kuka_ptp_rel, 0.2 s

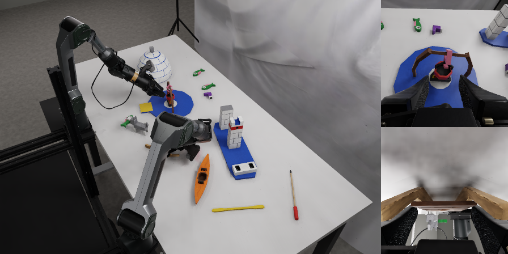R joints 13 133 -77 61 62 49, 254 44 26, -41 66 -63, -86 -52 2, 86. L joints 17 102 -32 64 -35 -44, 366 282 84, 70 -35 -62, -30 -94 18, 49. Camera -127 -825 1009, 36 63 -69, 86 -50 0

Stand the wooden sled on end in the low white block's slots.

R: PTP_REL {A1 -0.05, A2 0.02, A3 0.01, A4 0.00, A5 0.04, A6 -0.03}
R: GRIP(88.2)
L: GRIP(49.9)
